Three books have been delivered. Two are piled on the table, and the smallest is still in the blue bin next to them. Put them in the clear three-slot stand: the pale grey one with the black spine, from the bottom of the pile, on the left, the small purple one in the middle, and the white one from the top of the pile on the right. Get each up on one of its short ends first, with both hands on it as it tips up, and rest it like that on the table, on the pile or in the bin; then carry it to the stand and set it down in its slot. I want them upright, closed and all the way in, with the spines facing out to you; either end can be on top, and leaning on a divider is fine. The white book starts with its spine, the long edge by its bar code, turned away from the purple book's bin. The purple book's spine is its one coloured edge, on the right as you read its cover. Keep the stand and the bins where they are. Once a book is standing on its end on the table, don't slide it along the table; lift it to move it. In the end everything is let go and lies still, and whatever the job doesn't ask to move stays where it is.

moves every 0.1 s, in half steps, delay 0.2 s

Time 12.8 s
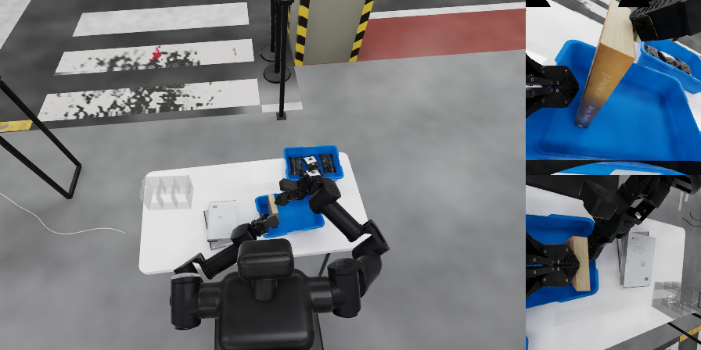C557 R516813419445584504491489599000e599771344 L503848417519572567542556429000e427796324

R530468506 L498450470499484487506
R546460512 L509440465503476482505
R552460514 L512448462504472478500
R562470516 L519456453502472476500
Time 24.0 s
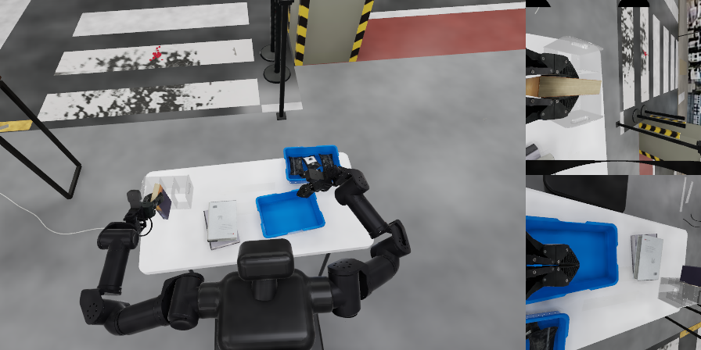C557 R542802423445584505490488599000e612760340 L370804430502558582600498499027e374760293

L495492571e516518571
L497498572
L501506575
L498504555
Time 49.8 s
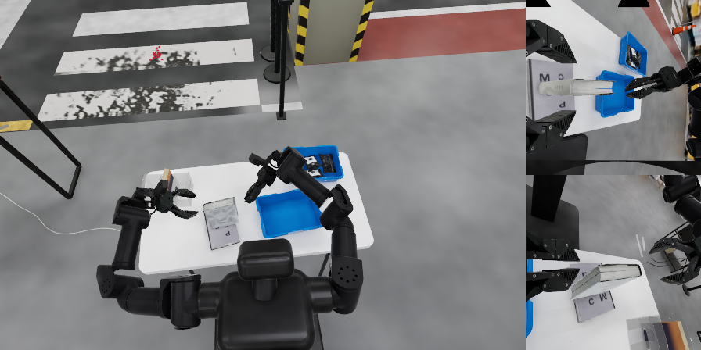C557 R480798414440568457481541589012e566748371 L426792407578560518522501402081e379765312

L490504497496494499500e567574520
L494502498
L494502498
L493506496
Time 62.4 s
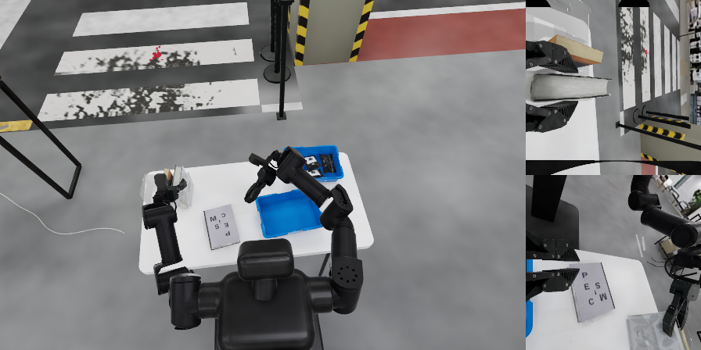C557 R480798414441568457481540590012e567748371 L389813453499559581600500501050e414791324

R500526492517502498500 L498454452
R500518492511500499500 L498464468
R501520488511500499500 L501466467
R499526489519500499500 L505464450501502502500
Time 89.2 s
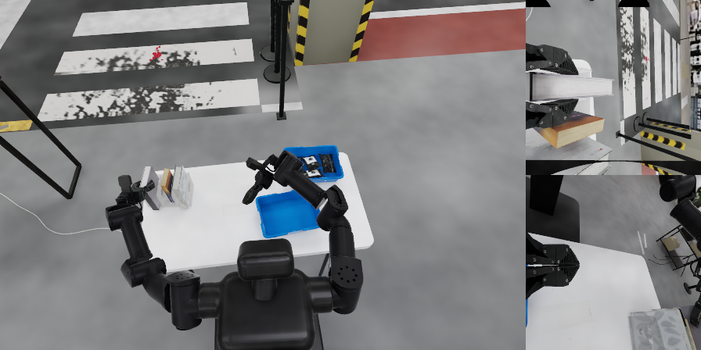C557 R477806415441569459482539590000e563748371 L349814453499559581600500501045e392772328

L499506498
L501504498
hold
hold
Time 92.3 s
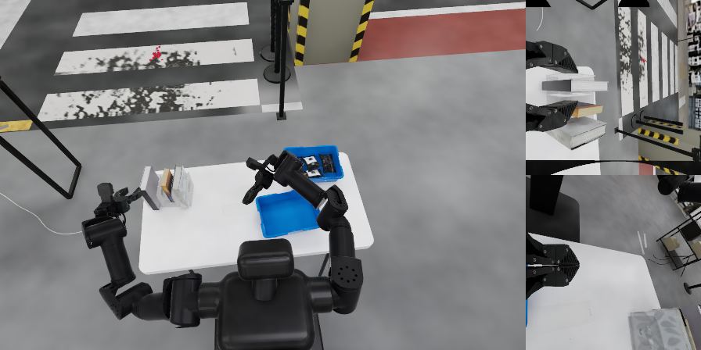C557 R477806415441569459482539590000e563748371 L350784424499559581600500501049e384774305

hold
hold
hold
hold
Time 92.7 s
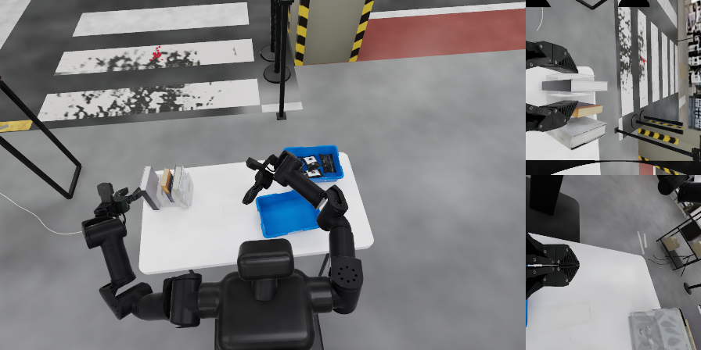C557 R477806415441569459482539590000e563748371 L350784424499559581600500501049e384774305

done
